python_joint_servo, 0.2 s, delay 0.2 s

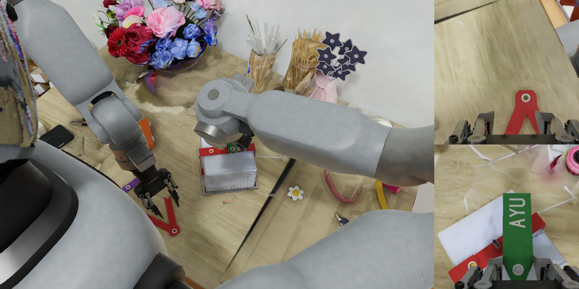R joints 27 63 -75 118 152 1 72, 428 -5 172, 40 10 -91, 8 -99 -7, 33. L joints 133 57 -54 -129 -56 16 5, 235 69 65, -5 -38 -92, -94 33 -8, 46. Camera -14 -225 848, 50 31 -81, 52 -85 0
right.servo_j([0.468, 1.092, -1.314, 2.054, 2.653, 0.015, 1.251])
right.gripper.move(0.033)
left.servo_j([2.326, 0.997, -0.941, -2.259, -0.986, 0.272, 0.086])
left.gripper.move(0.046)

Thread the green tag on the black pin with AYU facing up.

right.servo_j([0.485, 1.133, -1.330, 2.039, 2.661, 0.042, 1.285])
right.gripper.move(0.023)
left.servo_j([2.345, 1.025, -0.965, -2.247, -1.037, 0.296, 0.108])
left.gripper.move(0.047)
